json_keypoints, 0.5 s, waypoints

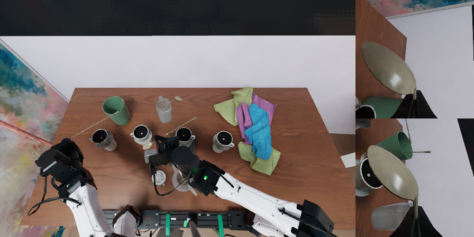R 284 146 288, 67 69 -26, 45 -10 89, 3. L 280 515 265, 73 60 -32, 36 6 93, 3. Camera 72 57 848, 47 2 -88, 1 -100 -1
{"right": {"points": [202.8, 63.4, 319.3, 278.5, 147.5, 277.6, 288.6, 145.3, 297.7]}, "left": {"points": [191.5, 443.0, 303.4, 283.7, 515.3, 275.0, 275.5, 514.0, 254.0]}}

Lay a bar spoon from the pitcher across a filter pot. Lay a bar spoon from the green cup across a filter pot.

{"right": {"points": [213.9, 32.7, 272.1, 291.6, 108.7, 220.3, 297.9, 112.4, 238.9]}, "left": {"points": [196.6, 433.9, 237.7, 287.0, 505.3, 202.6, 281.8, 500.0, 184.0]}}
